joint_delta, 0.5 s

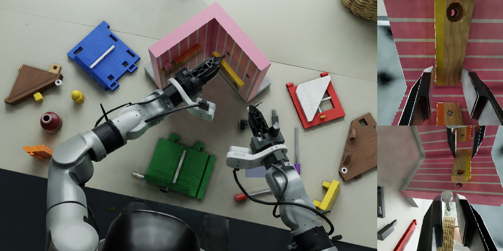R joints -14 -58 27 -20 -32 4 9, 342 -115 121, 83 50 -24, 24 7 97, 13. L joints -58 33 -63 23 27 1 12, 428 -25 134, 75 -66 -2, -2 1 -100, 30. Camera 77 -32 936, 25 5 -97, 20 -98 0

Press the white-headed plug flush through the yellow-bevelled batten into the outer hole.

R471558533569442453396487 L500500500500500500500470
